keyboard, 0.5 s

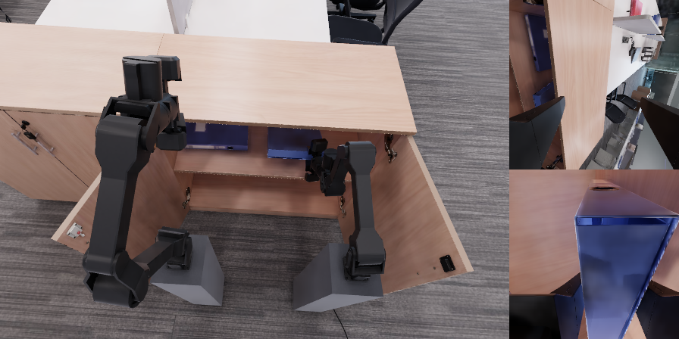R 244 1006 642, -26 42 87, -3 90 -44, 33. L -158 492 454, 9 55 83, 1 -84 55, 78. Camera 1152, 2 88 48, 100 -2 0

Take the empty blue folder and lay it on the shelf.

R> d1 f8 w5 i1 q1 x33 L> a1 f1
